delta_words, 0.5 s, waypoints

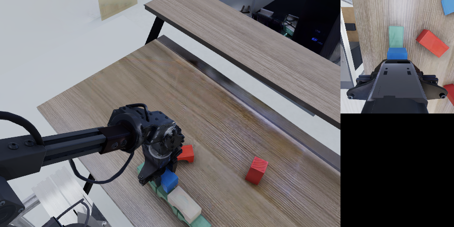R -16 516 251, 0 100 0, 72 0 69, 29. Camera 589, 0 79 61, 100 0 0

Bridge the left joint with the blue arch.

R left 2 down 21 near 2 tipaway 0 close 29
